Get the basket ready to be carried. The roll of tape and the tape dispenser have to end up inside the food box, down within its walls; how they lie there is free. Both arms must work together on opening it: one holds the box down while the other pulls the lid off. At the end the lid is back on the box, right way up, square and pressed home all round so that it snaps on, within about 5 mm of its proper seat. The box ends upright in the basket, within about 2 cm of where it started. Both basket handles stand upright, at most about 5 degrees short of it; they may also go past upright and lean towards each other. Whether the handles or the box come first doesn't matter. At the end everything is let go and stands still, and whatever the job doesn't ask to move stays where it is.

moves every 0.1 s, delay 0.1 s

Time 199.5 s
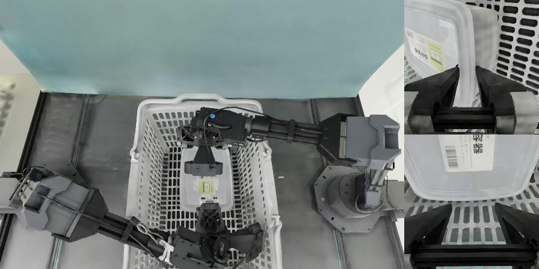C566 R505682318501599510400501503051 L505684271496579561500561421018

L503492494
L503492494
L503492494
L503492494
L503492494
L503492495
L502493497
L502496500
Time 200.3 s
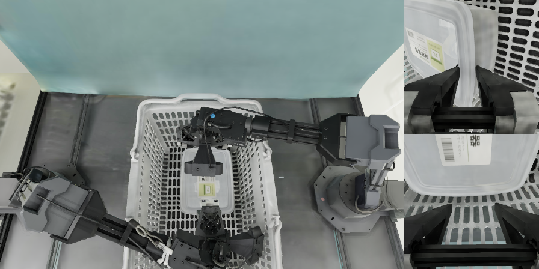C566 R505682318501599510400501503051 L506683269497580560499560420018

L501496502
L501496502
L501496502
L501496502
L501496502
L502496502
L502496502
L501497502
L500498502
L500498502
L501497502
L501497502
L500498502
L500498502
L501497502
L501497502
L500498502
R500499503502499500500 L500502501
R500499505504497500500 L501507501
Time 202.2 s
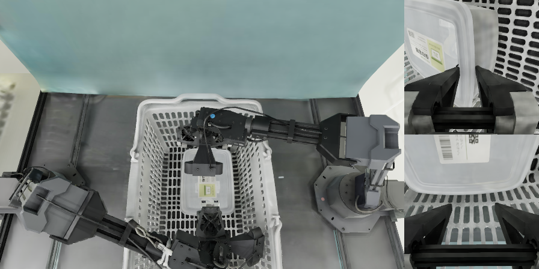C566 R505682318501599510400501503051 L506683269498580560500560420018

R499500506505496500506 L500510501
R499500504505496500505 L500512501
R500500502504496499500 L499514501
R500501501503496499500 L499515502
R500501501503496499500 L498516502
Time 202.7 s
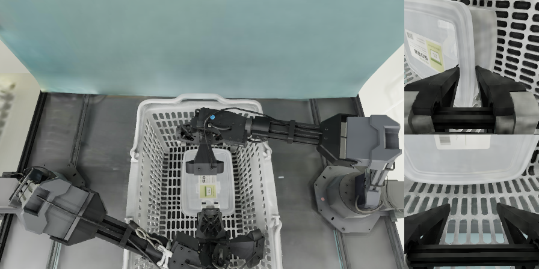C566 R504681321501599517400501498055 L507684268500580560500560420018

R500502501503497500500 L498515503
R501502500503498500500 L497514504
R501502498 L497512505
R501502498 L497510506
R502503497 L497510506500498502514
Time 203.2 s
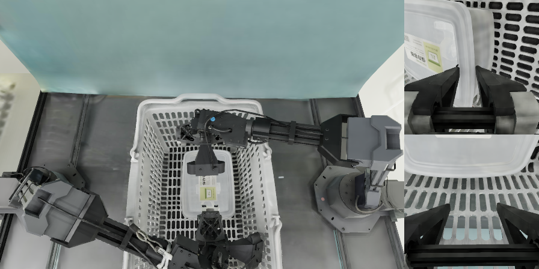C566 R504681322499598520400500496055 L507686267501580560500560420018

R502503497 L497509506500498502507
R501502498 L497507508
R501502497 L498504509
R502503497 L498503509
R501502497 L498503509
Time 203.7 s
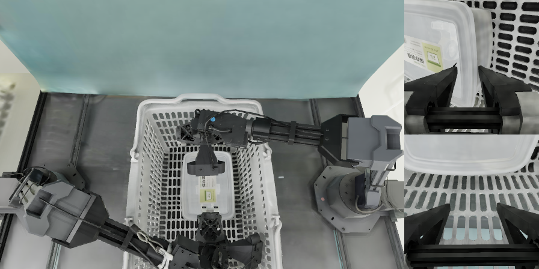C566 R504681322499598520400500495055 L507688266500581559499559419025

R501502497 L498503509
R501503497 L498503509502498501511
R501502497 L498503508502498501511
R501502497 L499501507501499500507
R501502497 L499501505
R501503498 L500500504
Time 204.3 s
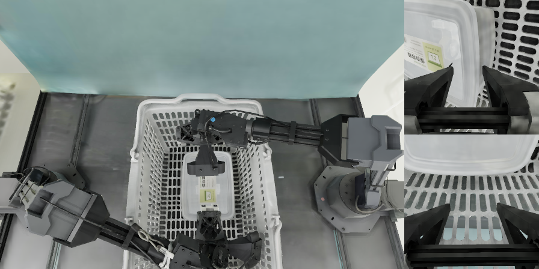C566 R504681322500598521400501495055 L506689267499580560499560420036

R501502499 L500499504
L500499504
L500499504
L500499504
L500499504
L500498503
L500498501
hold
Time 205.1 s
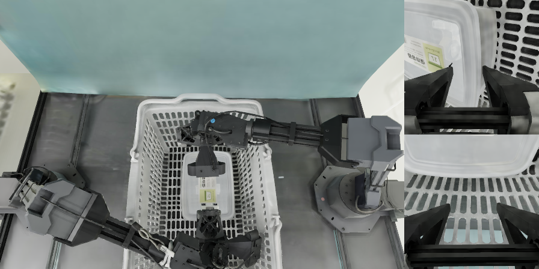C566 R504682322500598520400501495055 L506689268499580560499560420036

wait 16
L500494496500500500506
L500488492500500500506
L499475492
L497465493
R502507499 L496457494
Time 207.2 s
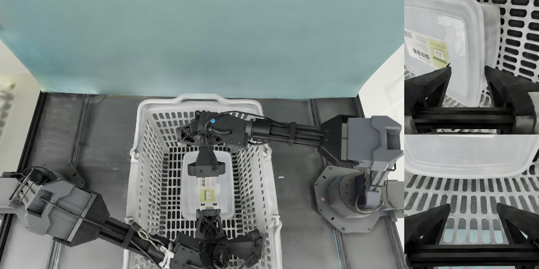C566 R504682322500598520400501495055 L505685268497579561500561421041

R502514497 L496453496
R503513498 L497467497
R503513498 L497467494498502497500
R502515498 L497465489496503495500
R501513498 L498469489496503495500
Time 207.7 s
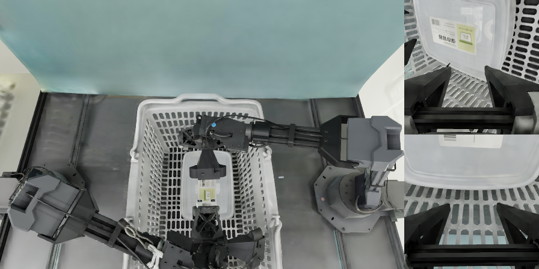C566 R505686321500598520400501495055 L503670268498580560501560420041

R501511497 L498469485493504492500
R501512496 L497467481491505490500
R501511496 L497470482492505491500
R501509493 L496471481492505491500
R501507490 L496471479492505490500
